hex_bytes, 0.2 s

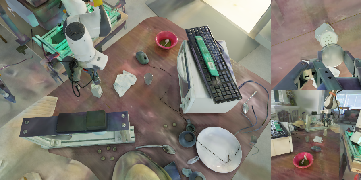R -213 813 475, 0 100 1, -43 -1 90, 44. Camera 965, -1 89 45, 100 1 0

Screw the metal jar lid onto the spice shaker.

84C80885E800800800F4A
